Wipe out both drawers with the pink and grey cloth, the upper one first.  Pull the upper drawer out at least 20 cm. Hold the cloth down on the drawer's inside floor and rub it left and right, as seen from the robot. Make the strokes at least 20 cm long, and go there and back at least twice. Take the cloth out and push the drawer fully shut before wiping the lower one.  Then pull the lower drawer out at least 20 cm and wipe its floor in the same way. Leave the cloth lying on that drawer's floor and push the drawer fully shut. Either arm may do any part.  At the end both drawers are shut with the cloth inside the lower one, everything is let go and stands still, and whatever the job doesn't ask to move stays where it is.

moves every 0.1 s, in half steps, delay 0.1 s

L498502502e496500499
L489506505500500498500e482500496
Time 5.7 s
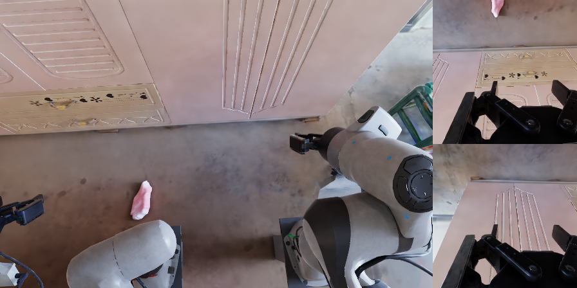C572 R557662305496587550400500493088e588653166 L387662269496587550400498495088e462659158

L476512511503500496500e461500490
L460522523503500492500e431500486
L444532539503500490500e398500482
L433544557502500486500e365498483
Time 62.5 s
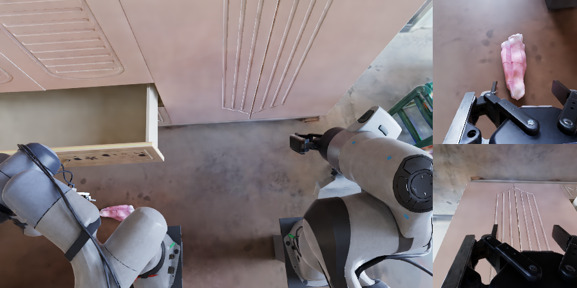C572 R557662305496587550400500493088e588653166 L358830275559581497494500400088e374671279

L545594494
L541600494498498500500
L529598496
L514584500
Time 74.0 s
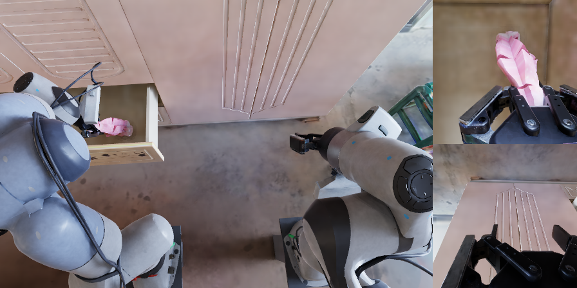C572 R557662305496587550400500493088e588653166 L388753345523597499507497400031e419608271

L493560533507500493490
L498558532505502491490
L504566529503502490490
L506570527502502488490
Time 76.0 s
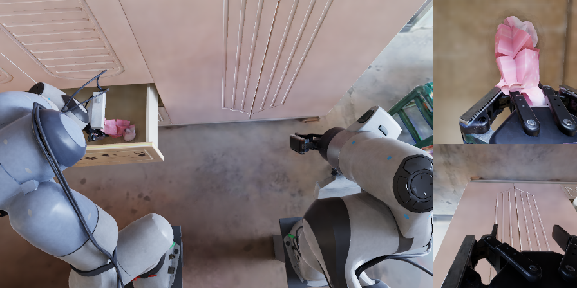C572 R557662305496587550400500493088e588653166 L387765347522597502508500400030e414615278

L500546514501502492490
L500546514501502492490
L500546514501502492490
L500546512501502492490
L500546512499502492490
L500546512499502492490
L500546512499502492490
L500546514501502492490
L500544514501502492490
L500544514501502492490
L500544514501502492490
L500544514501502492490
L500544514501502492490
L500544514501502492490
L500544514501502492490
L500500500500500500490
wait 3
L498504500
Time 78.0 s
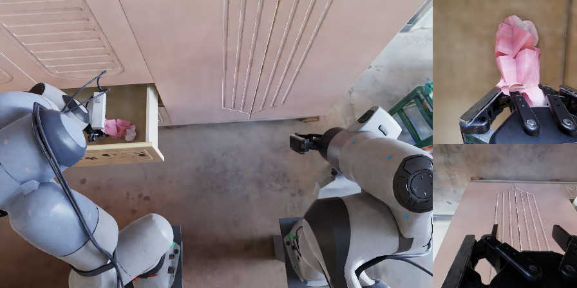C572 R557662305496587550400500493088e588653166 L387765347522598502507500400030e414614278

L498504502
L500504502
L500504502
L501504504
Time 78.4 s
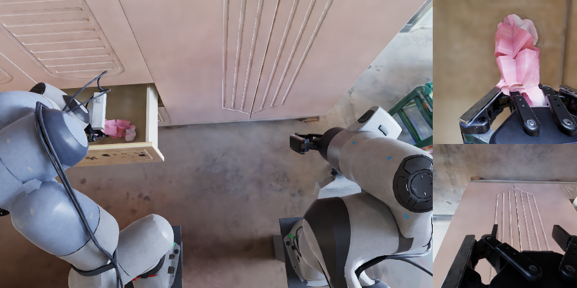C572 R557662305496587550400500493088e588653166 L387765347521598501508500400030e415614278

L501504504
L501504504
L502504502
L502504502
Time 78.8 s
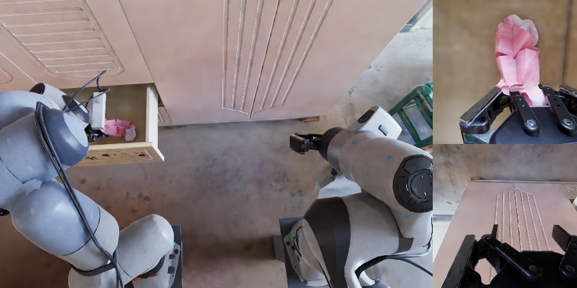C572 R557662305496587550400500493088e588653166 L387765347521598502508500400030e415614278

L502504502
L500504502
L499504504
L499504504
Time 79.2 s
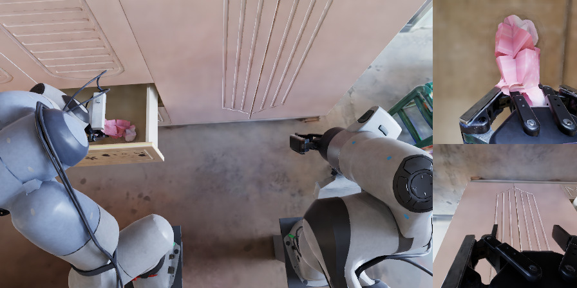C572 R557662305496587550400500493088e588653166 L387765347522598502508500400030e415614278

L499504504
L469510506501500496490
L441516506501500494490
L414522506499500494490
L396524506
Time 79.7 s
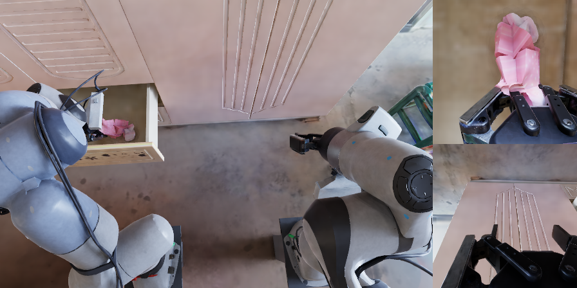C572 R557662305496587550400500493088e588653166 L384765347524597501507500400030e413616279

L390526507
L392526507
L392518509501500504490
L387508510501502506490
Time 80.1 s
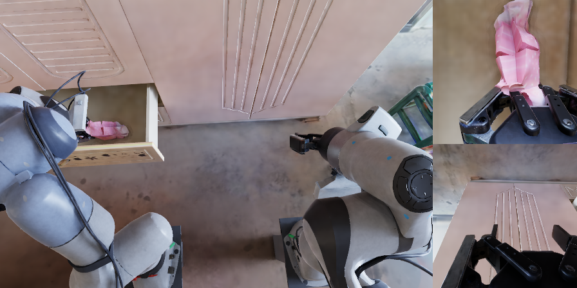C572 R557662305496587550400500493088e588653166 L370769346527596501508499400030e406621281

L386498508501502506490
L380494505499502508490
L376494503499502508490
L377494501499502510490
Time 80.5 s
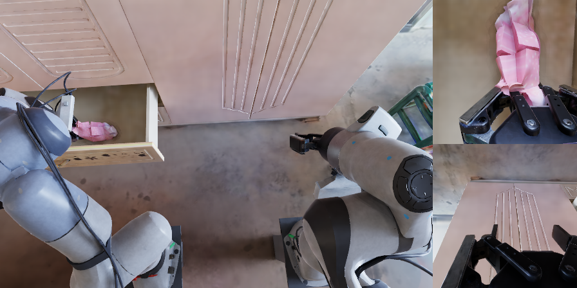C572 R557662305496587550400500493088e588653166 L357770347527596502508500400030e400627283

L377496499499502510490
L375496499499502510490
L377496497499502508490
L373496496499500508490
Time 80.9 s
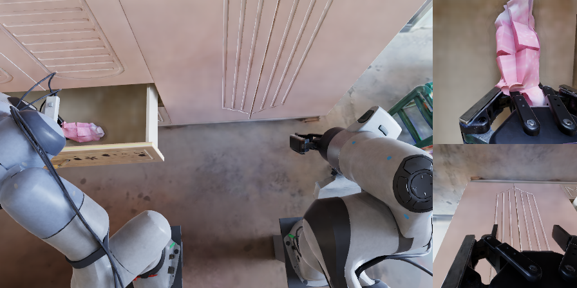C572 R557662305496587550400500493088e588653166 L343771346525597502507500400030e395632283

L371496496497500510490e461554507
L372498494497500510490e463556507
L371498496497502510490
L371498498499502510490
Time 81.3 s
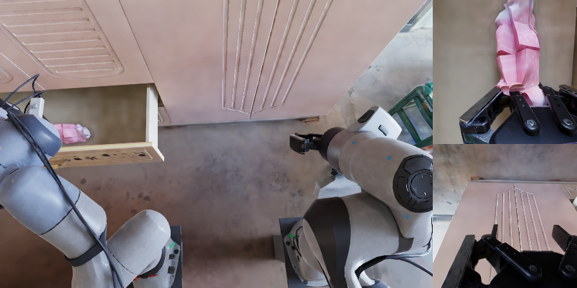C572 R557662305496587550400500493088e588653166 L329771345525597502507500400030e390638284

L371498498499500510490
L428492496499500510490
L484488496499500510490
L531482494497500510490
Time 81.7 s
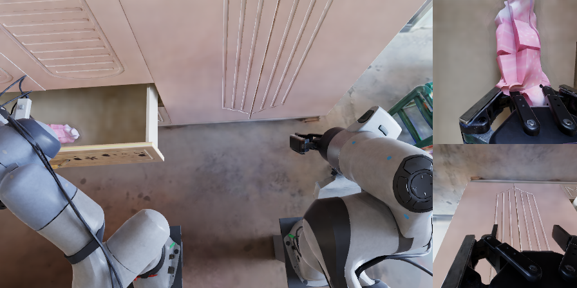C572 R557662305496587550400500493088e588653166 L318772345524597502507500400030e386645285

L562476493497500510490
L587472488497498510490
L598470481497496510490
L603468482499494510490
